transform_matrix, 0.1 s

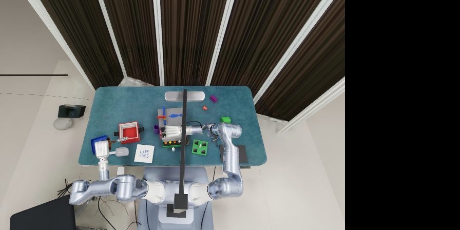R 375 33 158, -6 -1 -100, -11 99 0, 13, tips -18 100 100, -38 114 130, -34 78 77, -48 82 64, -65 81 58. L 308 449 170, 64 -12 -76, 76 13 63, 12, tips -6 103 109, 12 111 143, 13 81 72, 32 79 72, 49 80 66. Camera -114 24 1347, 48 1 -88, 2 -100 0
right matrix: -0.992 -0.106 -0.064 0.375 -0.105 0.994 -0.009 0.033 0.064 -0.002 -0.998 0.158; gripper: 0.013; thumb: -0.018 0.100 0.100; index: -0.038 0.114 0.130; middle: -0.034 0.078 0.077; ring: -0.048 0.082 0.064; little: -0.065 0.081 0.058
left matrix: -0.021 0.765 0.644 0.308 0.984 0.131 -0.124 0.449 -0.179 0.631 -0.755 0.170; gripper: 0.012; thumb: -0.006 0.103 0.109; index: 0.012 0.111 0.143; middle: 0.013 0.081 0.072; ring: 0.032 0.079 0.072; little: 0.049 0.080 0.066

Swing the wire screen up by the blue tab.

right matrix: -0.992 -0.113 -0.053 0.376 -0.113 0.994 -0.005 0.035 0.053 0.001 -0.999 0.160; gripper: 0.026; thumb: -0.020 0.099 0.104; index: -0.039 0.116 0.131
left matrix: -0.019 0.765 0.643 0.308 0.984 0.129 -0.124 0.449 -0.178 0.631 -0.755 0.170; gripper: 0.000
